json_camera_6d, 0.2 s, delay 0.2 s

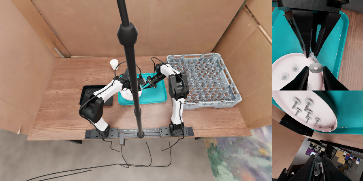R 60 -23 1011, -77 53 35, 58 82 2, 10. L 27 -14 978, 58 20 79, 36 81 -46, 20. Camera 989, -2 -49 -87
{"right": {"position": [0.060, -0.023, 1.011], "rotation": [0.274, -0.222, 0.936, 0.578, 0.816, 0.024], "gripper": 0.010}, "left": {"position": [0.027, -0.014, 0.978], "rotation": [0.731, -0.551, -0.403, 0.356, 0.811, -0.464], "gripper": 0.020}}

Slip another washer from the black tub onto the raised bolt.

{"right": {"position": [0.058, -0.025, 1.005], "rotation": [0.170, -0.329, 0.929, 0.599, 0.783, 0.167], "gripper": 0.000}, "left": {"position": [0.031, -0.016, 0.974], "rotation": [0.719, -0.547, -0.429, 0.338, 0.814, -0.472], "gripper": 0.009}}
